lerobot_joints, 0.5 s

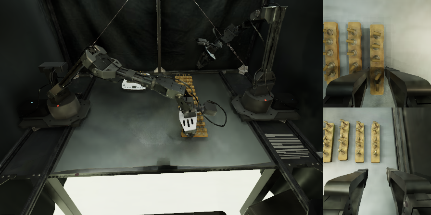R joints -77 12 22 48 54 -103, 363 -251 89, 2 64 -77, 100 -3 0, 27. L joints -19 49 -37 6 64 -17, -171 -113 28, 0 -27 -96, -100 2 -1, 22. Camera -696 24 588, 79 -3 -62, -4 -100 -1
{"right_j1.pos": -77.0, "right_j2.pos": 12.3, "right_j3.pos": 22.5, "right_j4.pos": 48.0, "right_j5.pos": 54.4, "right_j6.pos": -103.1, "right_grip.pos": 50, "left_j1.pos": -19.3, "left_j2.pos": 49.3, "left_j3.pos": -36.5, "left_j4.pos": 5.9, "left_j5.pos": 63.6, "left_j6.pos": -17.3, "left_grip.pos": 41}

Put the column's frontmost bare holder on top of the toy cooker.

{"right_j1.pos": -77.0, "right_j2.pos": 12.3, "right_j3.pos": 22.5, "right_j4.pos": 48.0, "right_j5.pos": 54.4, "right_j6.pos": -103.1, "right_grip.pos": 49, "left_j1.pos": -19.2, "left_j2.pos": 47.9, "left_j3.pos": -39.2, "left_j4.pos": 5.9, "left_j5.pos": 65.9, "left_j6.pos": -17.1, "left_grip.pos": 0}
